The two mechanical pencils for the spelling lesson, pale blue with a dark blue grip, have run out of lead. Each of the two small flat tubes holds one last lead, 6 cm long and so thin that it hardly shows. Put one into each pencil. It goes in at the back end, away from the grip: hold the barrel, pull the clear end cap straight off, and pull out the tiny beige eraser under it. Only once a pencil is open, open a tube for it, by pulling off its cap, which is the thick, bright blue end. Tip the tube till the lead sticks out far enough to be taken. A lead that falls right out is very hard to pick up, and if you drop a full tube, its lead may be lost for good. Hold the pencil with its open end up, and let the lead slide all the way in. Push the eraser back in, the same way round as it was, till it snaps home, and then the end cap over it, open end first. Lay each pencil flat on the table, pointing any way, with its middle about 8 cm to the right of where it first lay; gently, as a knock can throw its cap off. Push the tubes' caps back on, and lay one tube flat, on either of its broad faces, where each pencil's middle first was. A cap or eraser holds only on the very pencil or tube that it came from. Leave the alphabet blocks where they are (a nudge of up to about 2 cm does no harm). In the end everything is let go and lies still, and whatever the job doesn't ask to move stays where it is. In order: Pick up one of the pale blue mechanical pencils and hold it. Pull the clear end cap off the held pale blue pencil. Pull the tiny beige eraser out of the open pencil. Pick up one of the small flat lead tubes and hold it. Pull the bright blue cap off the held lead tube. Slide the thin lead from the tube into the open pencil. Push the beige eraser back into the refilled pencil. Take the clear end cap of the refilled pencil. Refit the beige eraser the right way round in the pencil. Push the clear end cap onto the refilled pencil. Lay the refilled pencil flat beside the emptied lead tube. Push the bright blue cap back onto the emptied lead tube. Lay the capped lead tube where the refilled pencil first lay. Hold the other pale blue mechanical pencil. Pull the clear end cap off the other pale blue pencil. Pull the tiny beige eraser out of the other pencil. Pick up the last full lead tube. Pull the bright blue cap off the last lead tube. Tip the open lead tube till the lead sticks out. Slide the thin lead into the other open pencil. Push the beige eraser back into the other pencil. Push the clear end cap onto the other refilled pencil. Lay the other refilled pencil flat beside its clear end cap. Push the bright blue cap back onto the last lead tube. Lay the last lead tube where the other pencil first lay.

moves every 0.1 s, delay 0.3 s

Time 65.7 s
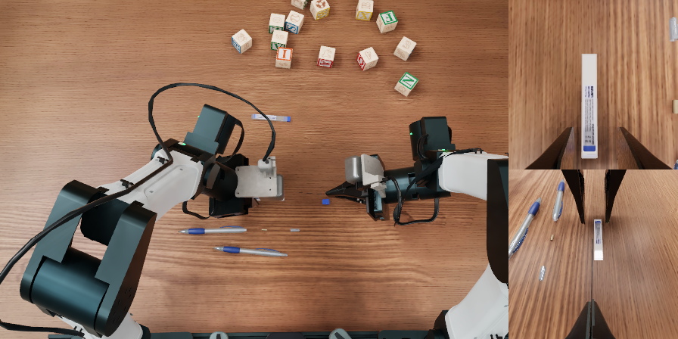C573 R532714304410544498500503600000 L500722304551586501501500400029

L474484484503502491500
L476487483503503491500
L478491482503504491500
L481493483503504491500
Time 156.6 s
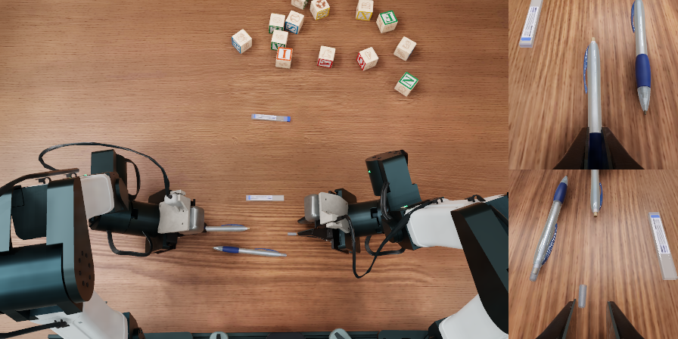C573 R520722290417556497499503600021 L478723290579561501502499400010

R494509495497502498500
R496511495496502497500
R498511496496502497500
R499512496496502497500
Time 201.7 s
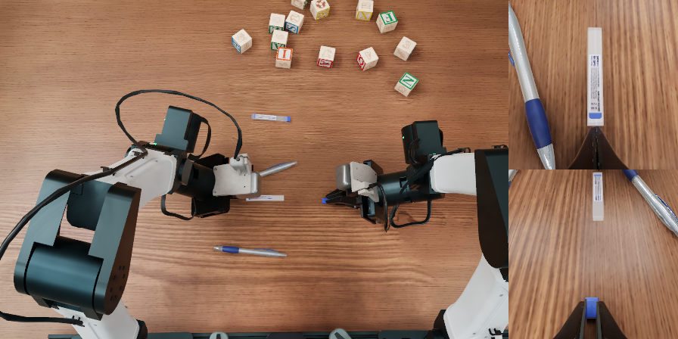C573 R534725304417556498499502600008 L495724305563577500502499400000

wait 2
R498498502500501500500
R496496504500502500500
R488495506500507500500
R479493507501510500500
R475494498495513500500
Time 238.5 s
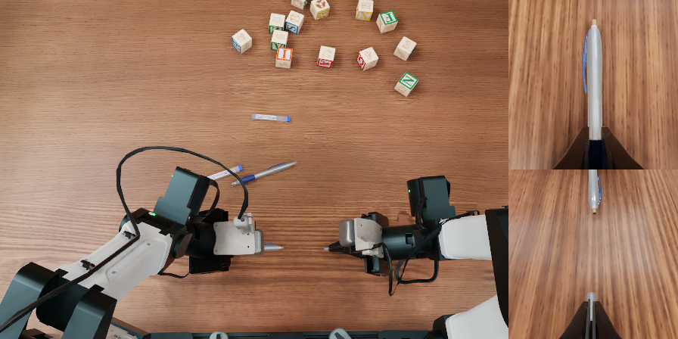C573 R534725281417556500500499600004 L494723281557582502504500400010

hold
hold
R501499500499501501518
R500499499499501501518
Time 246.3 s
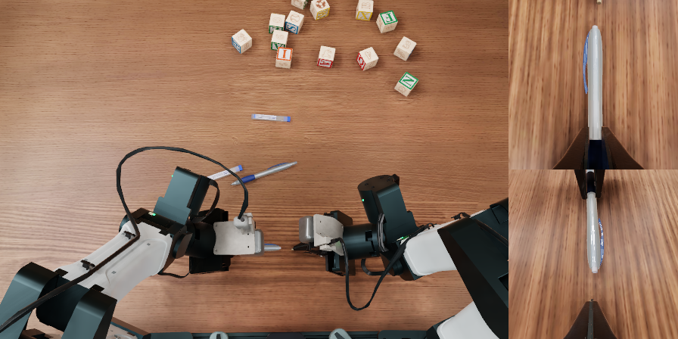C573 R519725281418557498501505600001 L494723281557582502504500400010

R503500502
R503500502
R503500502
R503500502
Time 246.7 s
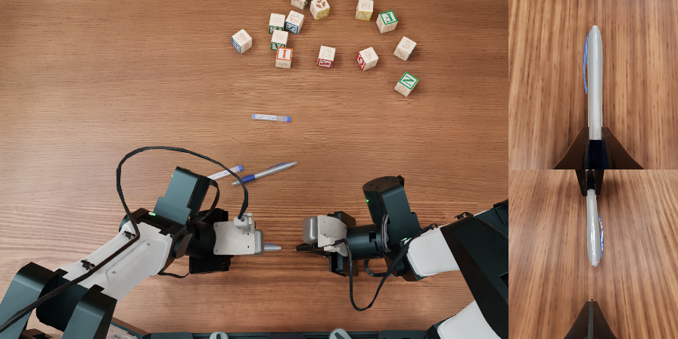C573 R520725281417556499502505600001 L494723281557582502504500400010

R503500502
R502500502
R502499502
R501500502
hold
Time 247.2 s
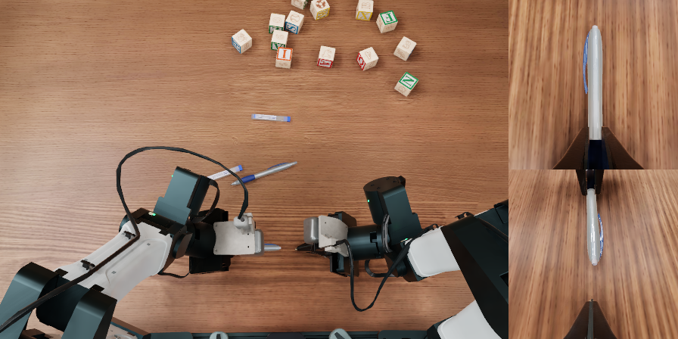C573 R520725281417556499502504600001 L494723281557582502504500400010

hold
hold
R500500501500500500521 L500500500500500500514
R500499501500500500521 L500500500500500500513
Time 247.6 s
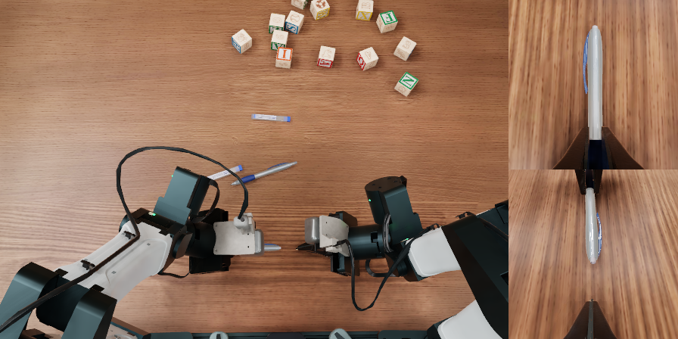C573 R520725281417556500502503600001 L494723281557582502504500400010

R500500501500500500512 L501500500500500500507
hold
hold
hold
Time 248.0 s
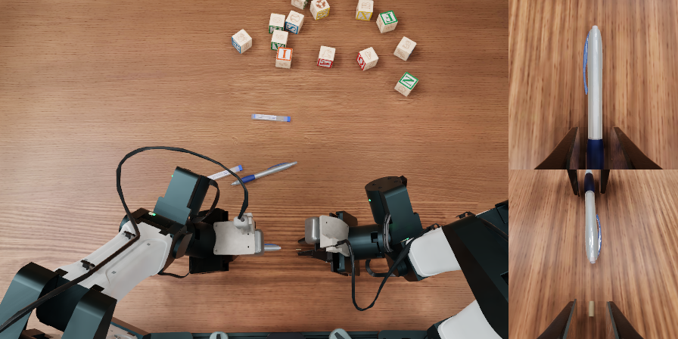C573 R520725282417556500502503600020 L494723281557582502504500400023

L500500500500500500507
L500500500500500500507
R501499499499500500500
R501498498 L500499499
R503491503499499500500 L499496498
R506485507499498500500 L499492498499500500500
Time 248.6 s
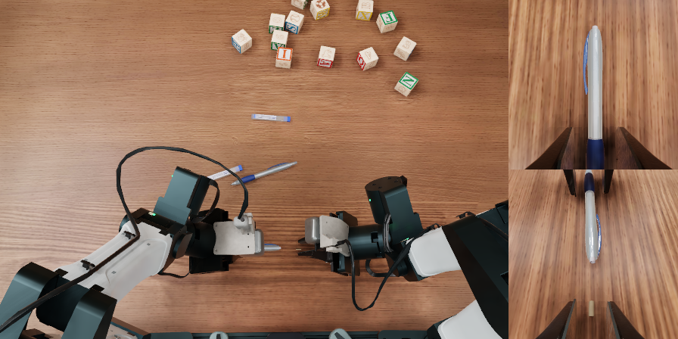C573 R521725282417556500502503600021 L494723281557582502504500400029

R505480523503497501500 L499486500
R502476537507496504500 L501480505
R498476538510495506500 L503480509
R497481531509494506500 L504481521502502498500
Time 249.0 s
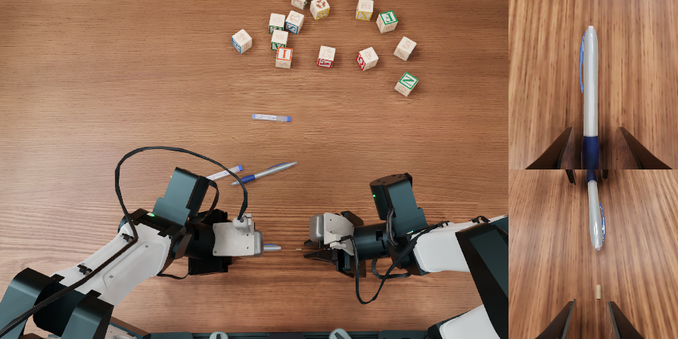C573 R524724281420559496504512599021 L493722280556583501504499400029

R496488524506494505500 L504483531501503498500
R495491518505495505500 L503488530502503498500
R494491512504496505500 L501494531501503498500
R494493505502497505500 L501498533500504499500
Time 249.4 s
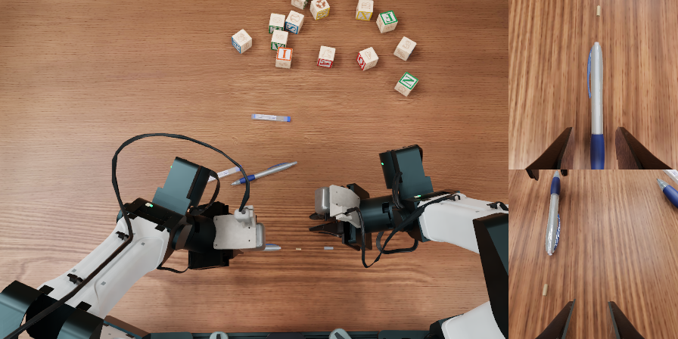C573 R525720292420560498503507600021 L494717283557582501504498400029

R494493503501498505500 L501498541500504498500
R494494502501498505500 L501498530501503498500
R495494502500498504500 L500498530500503498500
R495494502500498504500 L501499533499503498500
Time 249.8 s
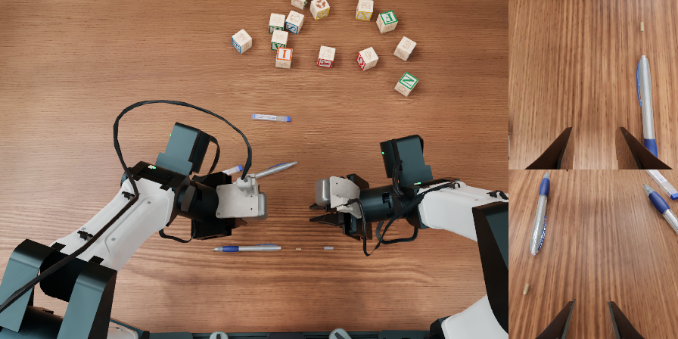C573 R525719296419559499501503600021 L495714295558582500502499400029

R495495502501498504500 L501499543500503498500
R497496501501499503500 L500500529500503498500
R498498500 L500500529500503498500
L500500533499503498500
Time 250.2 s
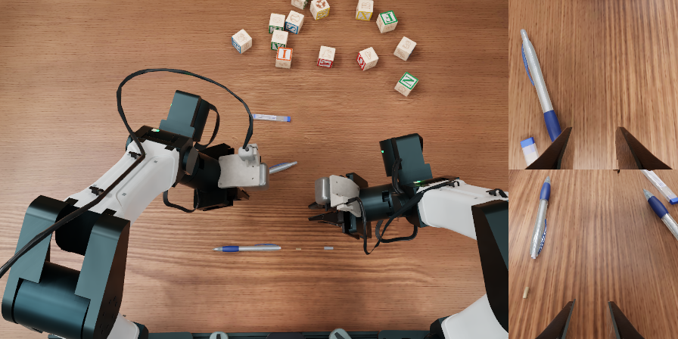C573 R525718296418558498500504600021 L496713307559581499501498400029

L500501542499503498500
L499501530500503498500
L500501530500503498500
L500501533499503498500
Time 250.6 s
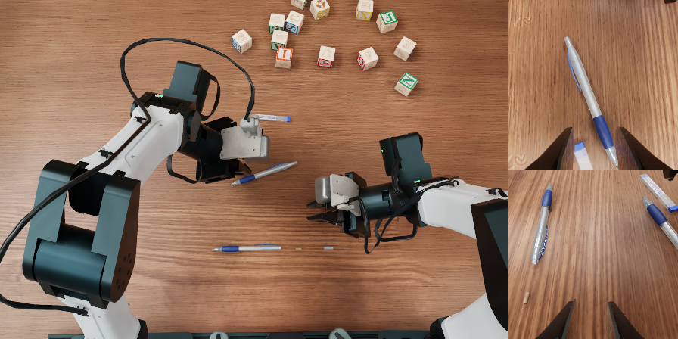C573 R524717296417556498499503600021 L497712318560580497499498400029

L500502541500502498500
L498503531
L499505525
L500507522500502499500
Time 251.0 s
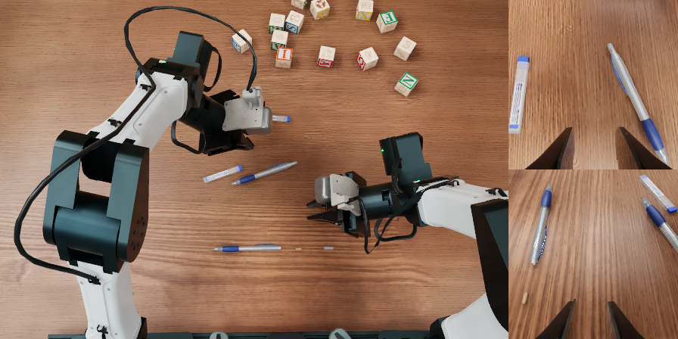C573 R524717296417556498499502600021 L498711330562579496497498400029

L500509521
L499509517
L498508514499501499500
L497507512
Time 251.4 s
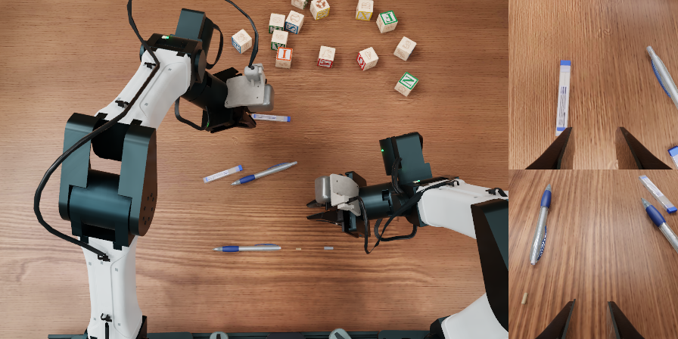C573 R524717296417556498499502600021 L499711338562578497496499400029

L496507507
L497509505
L498511505
L499513506
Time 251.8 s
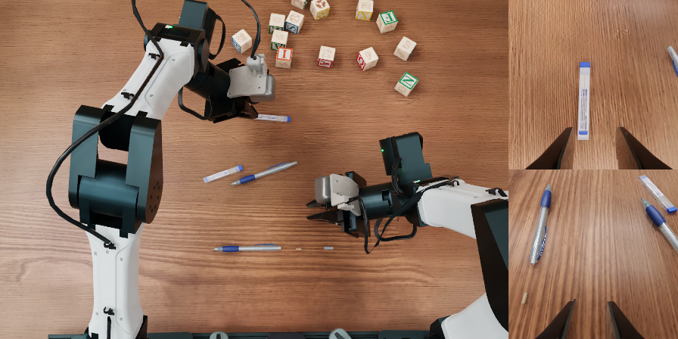C573 R524717296417556498499502600021 L500712344563578497495500400029

L499514505498501499500
L499511503
L498508501
L498506500
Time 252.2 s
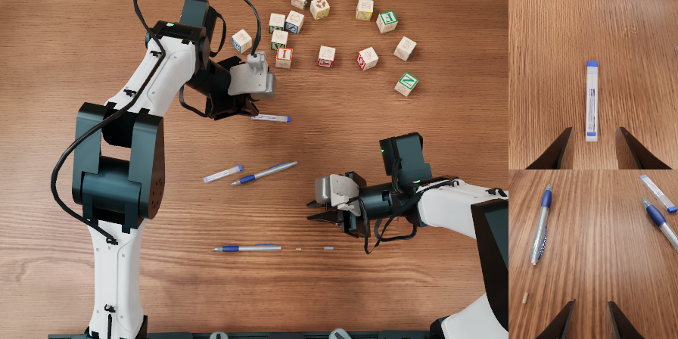C573 R524717296417556498499503600021 L501714346563578497495500400029

L498506500
L497507500
L497507500
L497506500
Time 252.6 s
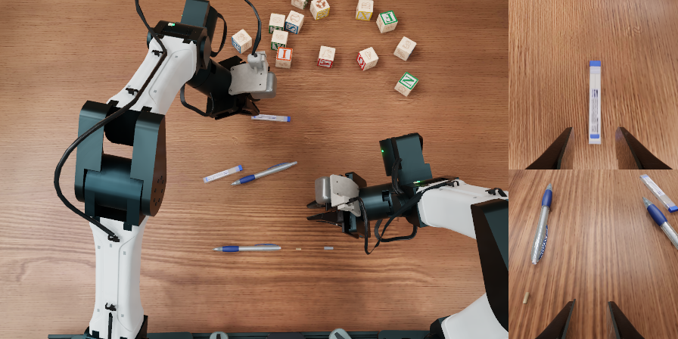C573 R524717296417556498499503600021 L501714346563577497495500400029

L497503500
L498501501
hold
hold
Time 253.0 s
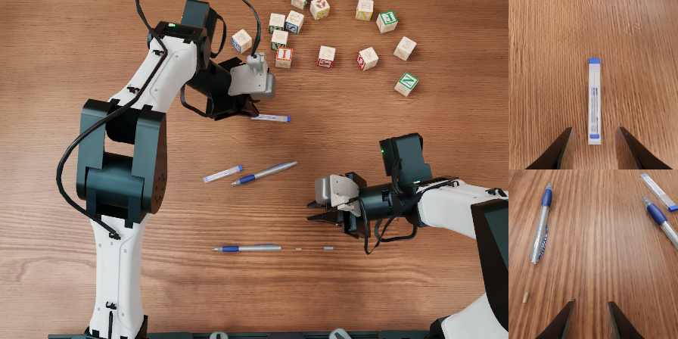C573 R524718296417556498499503600021 L501716346563577495494499400029

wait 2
L501503500
L502506501
L503510500
L503512499
L504511499
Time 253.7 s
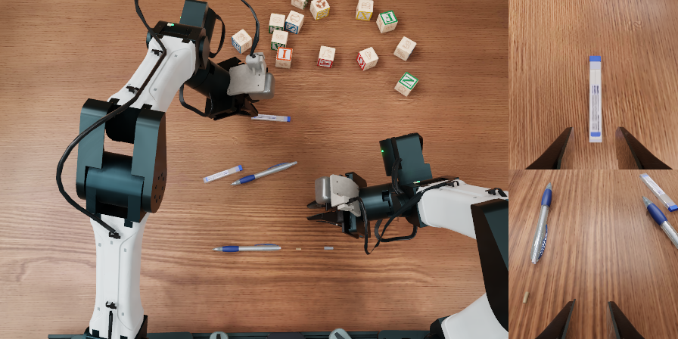C573 R524718296417556498499503600021 L500716346564577495494499400029

L504512497
L504511495
L504514493
L505515491
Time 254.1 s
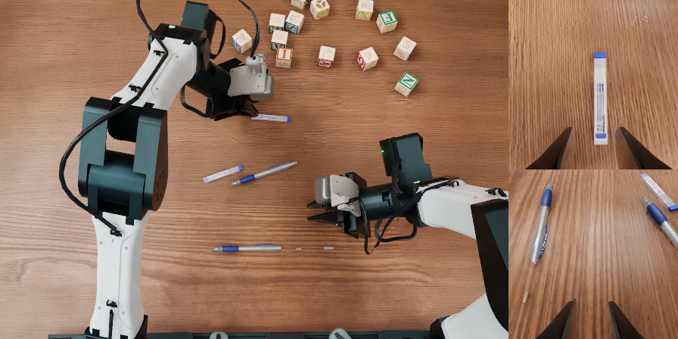C573 R524718296417556498499503600021 L501718348564577496494500400029

L504514490497500501500
L503512490496499501500
L503510492497499501500
L503509492497499501500
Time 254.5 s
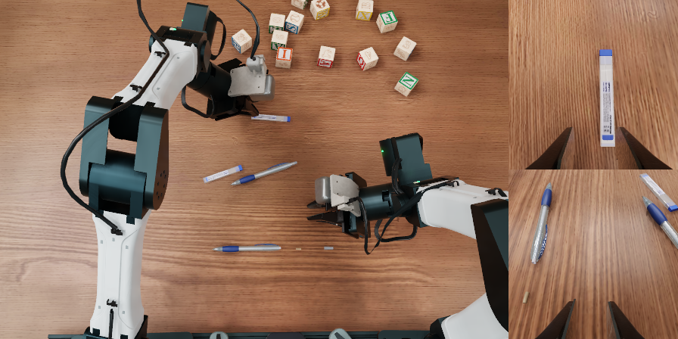C573 R524718296417556498499503600021 L501720348564577497494501400029

L503508492497499501500
L502508492497500501500
L502505494
L503503496
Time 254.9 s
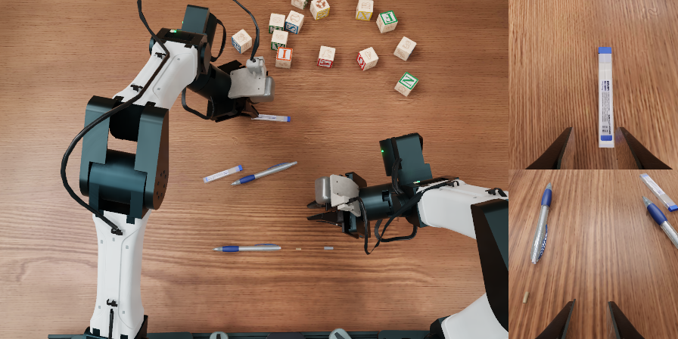C573 R524718296417556498499503600021 L501721348564577497494501400029

L503502496
L502501498
hold
hold
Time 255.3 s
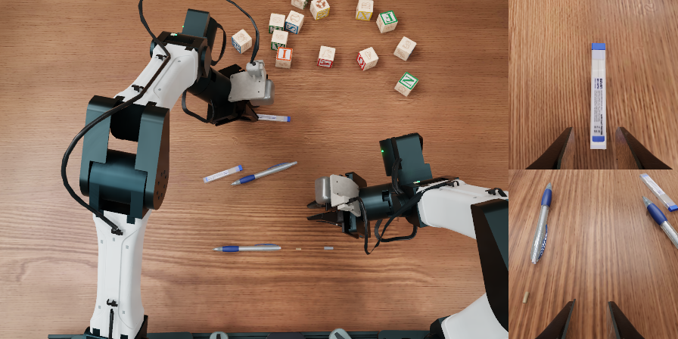C573 R524718296417556498499503600021 L501723346564577496495499400029

hold
L500501501
L500502501
L500503501
L500504500
L500505500
L499506499
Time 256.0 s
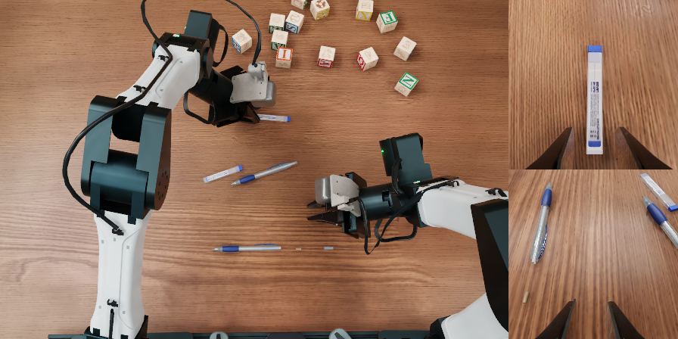C573 R524718296417556498499503600021 L501723346564577495495498400029

L499506498
L499506498
L499506499
L500506499
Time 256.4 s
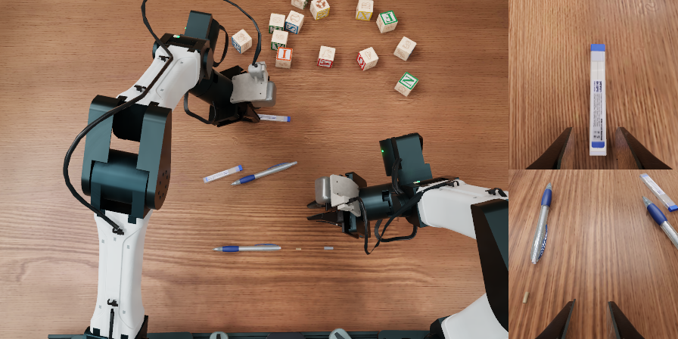C573 R524718296417556498499503600021 L501724346564577496495499400029

L499507499
L499508498
L500500500500500500500
hold
